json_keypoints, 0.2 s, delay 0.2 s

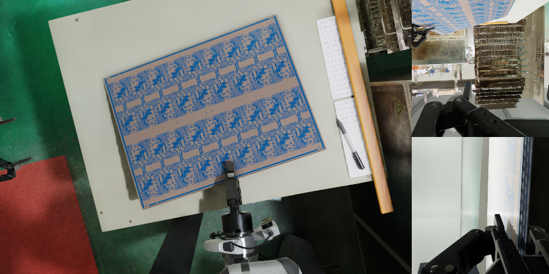R 398 215 895, 87 43 -25, -20 -16 -97, 22. L 333 675 1051, 59 -77 -23, 80 60 5, 88. Camera 580 282 1867, -13 2 -99, 33 -94 -6
{"right": {"points": [293.5, 164.2, 924.9, 402.1, 218.7, 915.1, 393.7, 212.0, 874.5]}, "left": {"points": [262.1, 767.7, 1078.9, 376.3, 707.7, 1053.3, 290.5, 643.0, 1048.4]}}

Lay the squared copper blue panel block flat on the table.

{"right": {"points": [291.7, 160.1, 918.9, 400.8, 214.1, 900.0, 384.6, 200.9, 849.1]}, "left": {"points": [261.9, 767.6, 1079.0, 376.2, 707.8, 1053.3, 290.5, 642.9, 1048.4]}}
